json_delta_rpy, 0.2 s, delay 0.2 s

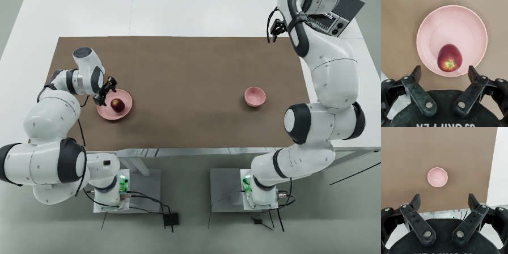R 512 -434 407, -3 -3 -100, -9 -100 3, 87. L 386 394 130, -1 0 -100, 90 -43 -1, 87. Camera -213 1 1156, 39 -2 -92, -1 -100 2

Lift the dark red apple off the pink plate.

{"left": {"position": {"x": 6.5, "y": -10.8, "z": -20.5}, "rotation": {"roll": -0.1, "pitch": -0.3, "yaw": 0.0}}}
